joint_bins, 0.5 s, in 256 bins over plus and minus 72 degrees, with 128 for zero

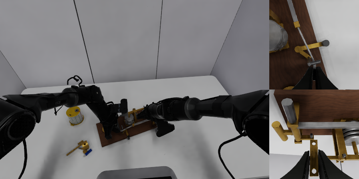R joints 32 106 -54 -63 9 -106, 384 -92 99, 60 22 -77, -32 95 2, 10. L joints -30 119 -79 -24 50 76, 331 43 60, -6 -35 -94, -100 1 6, 3. Camera -36 -13 635, 73 -4 -69, -7 -100 -1

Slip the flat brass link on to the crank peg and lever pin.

128 128 128 128 128 128 0 128 128 128 128 128 128 0
